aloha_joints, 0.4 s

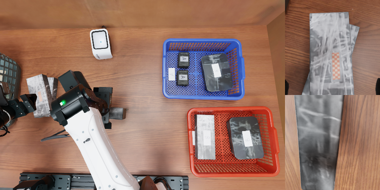R joints 32 118 110 -85 0 -56, 326 -36 149, 0 0 -100, 100 0 0, 97. L joints 6 82 59 -35 -8 -11, 357 296 158, 53 16 -83, 29 -96 0, 86. Camera 305 -196 699, 13 4 -99, 1 -100 -4
[0.102, 1.423, 1.033, -0.612, -0.139, -0.187, 0.89, 0.563, 2.062, 1.922, -1.481, -0.005, -0.982, 0.99]

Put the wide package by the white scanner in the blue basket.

[0.102, 1.429, 1.033, -0.613, -0.138, -0.187, 0.89, 0.598, 2.055, 1.862, -1.429, -0.007, -0.918, 1.00]
